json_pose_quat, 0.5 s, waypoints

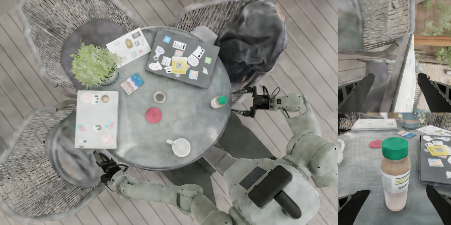R 251 -226 131, 65 59 -47, 67 -74 -1, 82. L 523 466 25, 94 9 -34, 34 4 94, 61. Camera 378 86 1230, 4 -4 -100, -68 -74 0
{"right": {"position": [0.251, -0.226, 0.131], "rotation": [0.187, -0.802, -0.308, -0.477], "gripper": 0.082}, "left": {"position": [0.523, 0.466, 0.025], "rotation": [0.386, 0.549, 0.608, 0.424], "gripper": 0.061}}

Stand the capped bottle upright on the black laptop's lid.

{"right": {"position": [0.294, -0.187, 0.109], "rotation": [0.188, -0.799, -0.309, -0.480]}, "left": {"position": [0.524, 0.466, 0.025], "rotation": [0.387, 0.548, 0.608, 0.424], "gripper": 0.062}}
